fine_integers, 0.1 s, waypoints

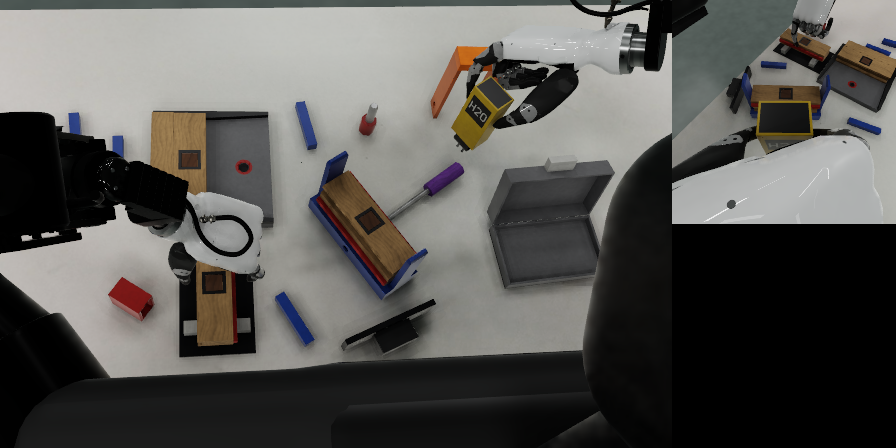R 434 -120 221, -44 62 -65, 81 58 0, 39, tips -36 115 223, -30 170 204, -40 120 159, -60 125 150, -80 130 142. L 284 194 63, -25 8 -96, 4 -99 -10, 70, tips 35 101 227, 27 186 205, 41 123 159, 61 128 151, 82 134 144. Camera 5 181 879, 39 -16 -91, -6 -99 14
43447,-12042,22142,-10676,-20664,-4895,3882,-3597,11536,22295,-2961,17038,20446,-3955,12000,15864,-6007,12512,15015,-8027,12996,14221,28448,19357,6337,-30242,-783,3874,6966,3523,10102,22651,2694,18586,20463,4089,12256,15899,6125,12767,15085,8163,13441,14441

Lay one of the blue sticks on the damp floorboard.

43445,-12065,22104,-10647,-20692,-4953,0,-3591,11475,22311,-2971,16989,20450,-3953,12000,15860,-6007,12512,15015,-8024,12994,14214,40221,13065,8017,-31540,-6596,2011,7453,3526,10156,22647,2707,18546,20476,4089,12256,15899,6125,12767,15085,8163,13441,14440
